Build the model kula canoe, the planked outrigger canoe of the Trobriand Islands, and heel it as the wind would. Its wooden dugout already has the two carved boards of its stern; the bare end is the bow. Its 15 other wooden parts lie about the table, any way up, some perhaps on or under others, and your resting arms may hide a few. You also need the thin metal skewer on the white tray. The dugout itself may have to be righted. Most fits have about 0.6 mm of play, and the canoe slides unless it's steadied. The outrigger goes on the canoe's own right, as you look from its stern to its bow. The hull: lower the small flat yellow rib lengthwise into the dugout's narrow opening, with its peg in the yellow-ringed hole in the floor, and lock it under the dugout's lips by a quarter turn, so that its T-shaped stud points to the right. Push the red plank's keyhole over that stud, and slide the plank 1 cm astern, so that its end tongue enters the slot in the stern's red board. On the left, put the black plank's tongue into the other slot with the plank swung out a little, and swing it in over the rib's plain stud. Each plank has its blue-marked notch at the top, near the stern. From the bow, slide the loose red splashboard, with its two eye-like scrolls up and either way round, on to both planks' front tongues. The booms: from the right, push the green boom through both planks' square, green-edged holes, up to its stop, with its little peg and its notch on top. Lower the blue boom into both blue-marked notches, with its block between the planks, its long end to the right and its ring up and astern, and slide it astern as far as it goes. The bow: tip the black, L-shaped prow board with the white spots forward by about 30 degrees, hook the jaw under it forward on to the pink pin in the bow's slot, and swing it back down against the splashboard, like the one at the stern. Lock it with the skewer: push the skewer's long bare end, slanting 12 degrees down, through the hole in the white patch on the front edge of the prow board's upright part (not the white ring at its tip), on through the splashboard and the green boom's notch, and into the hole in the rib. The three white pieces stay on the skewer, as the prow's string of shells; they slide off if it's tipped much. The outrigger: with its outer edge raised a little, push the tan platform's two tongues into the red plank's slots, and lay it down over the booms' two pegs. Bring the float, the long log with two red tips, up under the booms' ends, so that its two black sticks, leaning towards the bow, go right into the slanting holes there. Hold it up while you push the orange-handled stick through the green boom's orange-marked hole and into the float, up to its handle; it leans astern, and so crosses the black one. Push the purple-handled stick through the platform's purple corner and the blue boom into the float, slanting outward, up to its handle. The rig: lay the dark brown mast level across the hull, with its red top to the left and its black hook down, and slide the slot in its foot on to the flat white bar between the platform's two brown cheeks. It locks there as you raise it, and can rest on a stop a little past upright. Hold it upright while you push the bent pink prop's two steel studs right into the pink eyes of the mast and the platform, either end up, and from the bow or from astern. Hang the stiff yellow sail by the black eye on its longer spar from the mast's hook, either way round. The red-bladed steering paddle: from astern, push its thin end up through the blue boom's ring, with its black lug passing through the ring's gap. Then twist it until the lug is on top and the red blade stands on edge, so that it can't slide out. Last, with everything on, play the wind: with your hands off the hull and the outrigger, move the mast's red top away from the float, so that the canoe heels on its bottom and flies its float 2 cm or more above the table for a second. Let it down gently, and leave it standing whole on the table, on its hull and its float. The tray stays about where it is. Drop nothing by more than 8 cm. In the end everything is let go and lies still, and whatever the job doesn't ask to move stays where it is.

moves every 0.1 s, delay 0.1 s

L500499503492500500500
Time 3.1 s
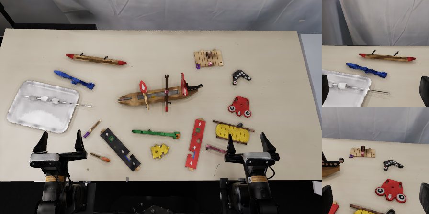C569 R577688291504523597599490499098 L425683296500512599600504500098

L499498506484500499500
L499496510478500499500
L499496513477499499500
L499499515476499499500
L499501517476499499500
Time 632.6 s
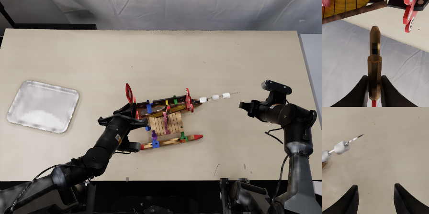C569 R589688313501591541597510476039 L487679314530547583408538512011

R526503489501510494500
R521502491501508495500
R519502492501507495500
R518502492501507495500
R516501493501506495500
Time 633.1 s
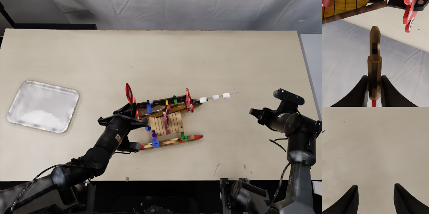C569 R598690306512592538593503464039 L487679314530547583408538512011

R514501495501505496500
R512500497501504497500
R511500498501503497500
R510500498501503497500
R510500498501503497500
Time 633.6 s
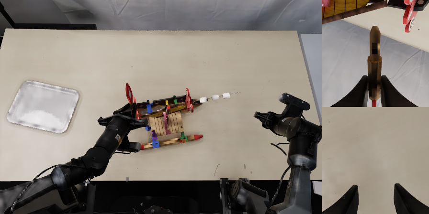C569 R602690303518591536591499458039 L487679314530547583408538512011

R509500499501503497500
R507500501502502498500
R505499503
R503499504
R502499504
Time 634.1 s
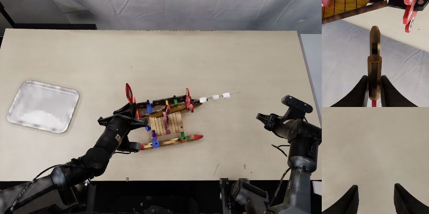C569 R604691301520591535589497455039 L487679314530547583408538512011

R502499504
R502499504
R502499504
R501499502
hold
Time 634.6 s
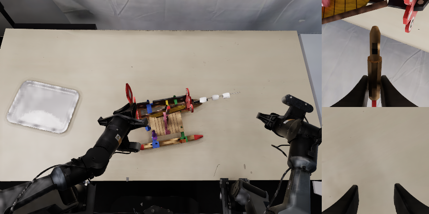C569 R605690302521591537589497455039 L487679314530547583408538512011

hold
hold
L489501506497493496490
L479502512495487493490
L470503516493481489490
L467503516492479487490
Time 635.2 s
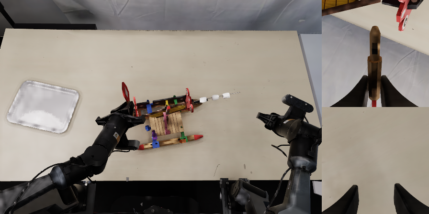C569 R605690302521590537589497455039 L483680316526548584409541504011

L466502515492478486490
L466501514493477486490
L466499513494477485490
L466498511494477485490
L466499510495477485490
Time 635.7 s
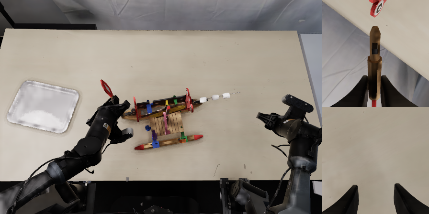C569 R605690302521590537589497455039 L470683322509555583419553474011

L466499508495477485490
L467499507496477484490
L467499505496477484490
L468499504497477484490
L468498503497477484490
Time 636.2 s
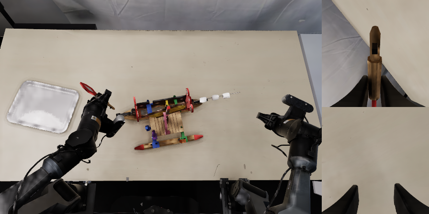C569 R605690302521590537589497455039 L457685326495561579441562449011

L469498501497477484490
L469498500498477484490
L470499499498477484490
L471499498499477484490
L472499497499477484490
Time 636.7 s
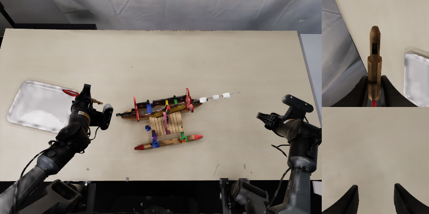C569 R605690302521590537589497455039 L443686327483567572471567432011

L473499496499477484490
L474498495500477484490
L475498494500477484490
L476499493501477484490
L477499493501477484490
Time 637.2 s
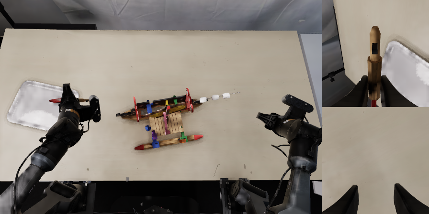C569 R605690302521590537589497455039 L432688326476573564505567426011

L478499492501477484490
L479498492501477484490
L480498492502477484490
L481498491502477485490
L482498491503477485490
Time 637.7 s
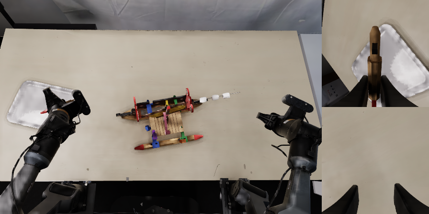C569 R605690302521590537589497455039 L421690323471579554539562431011

L482498491503477485490
L483498491503477484490
L485498491504477484490
L486497491504477484490
L487497491504477485490
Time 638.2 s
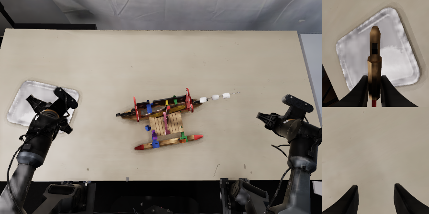C569 R605690302521590537589497455039 L413691319471584546568552448011

L488497491504477485490
L488497491505477485490
L489496491505477485490
L490496492505477485490
L491495492506477485490
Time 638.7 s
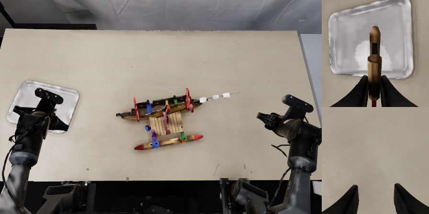C569 R605690302521590537589497455039 L406693314473587540588539474011

L491495492506477486490
L491495493506477486490
L492494493506477486490
L493493494507478486490
L493493494507478486490
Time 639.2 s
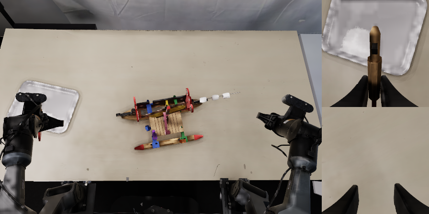C569 R605690302521590537589497455039 L401693310477590537597523504011

L496493497506485490490
L497493498506486491490
L496493498506485490490
L496492498506485491490
L496492498506484490490
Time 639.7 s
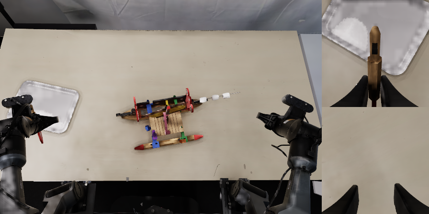C569 R605690302521590537589497455039 L398693307481591537596510526011

L496492498507483490490
L497492498506485491490
L499492500505491494490
L500493501504495497490
L501493502503497499490
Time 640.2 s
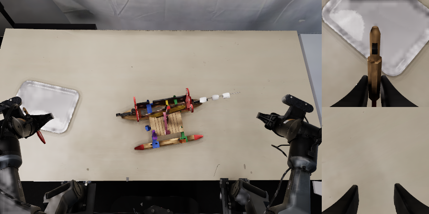C569 R605690302521590537589497455039 L396693305484591537591499542011

L501493502503498499490
L501493502503498499490
L501493502
L501494502
L501497502
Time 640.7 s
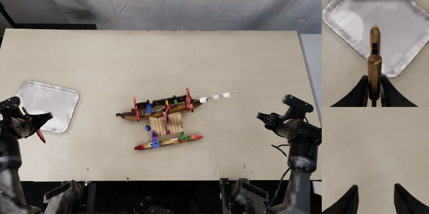C569 R605690302521590537589497455039 L396692305484591539590498543011

hold
hold
hold
R489502511503495501500 L509503504497505503490
R478503522507491501500 L519507509494509506490
